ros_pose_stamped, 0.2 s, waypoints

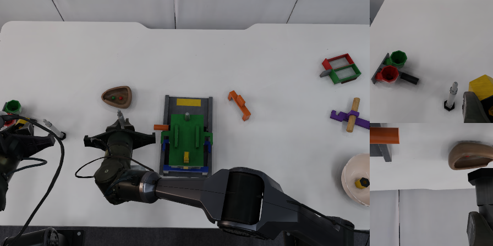R 293 156 143, 80 8 -59, -6 100 6, 13. L 240 352 253, 79 15 -60, 19 -98 1, 25. Camera -1 1 858, 38 0 -92, -1 -100 0
right_pose: {position: {x: 0.2927, y: 0.1563, z: 0.1429}, orientation: {x: -0.012, y: 0.892, z: 0.040, w: 0.449}}
right_gripper: {position: 0.0134}
left_pose: {position: {x: 0.2400, y: 0.3516, z: 0.2532}, orientation: {x: -0.890, y: -0.086, z: -0.446, w: 0.039}}
left_gripper: {position: 0.0250}

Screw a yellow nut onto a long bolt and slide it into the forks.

right_pose: {position: {x: 0.3023, y: 0.1664, z: 0.1066}, orientation: {x: -0.017, y: 0.893, z: 0.023, w: 0.449}}
right_gripper: {position: 0.0000}
left_pose: {position: {x: 0.2399, y: 0.3515, z: 0.2530}, orientation: {x: -0.890, y: -0.086, z: -0.445, w: 0.039}}
left_gripper: {position: 0.0000}
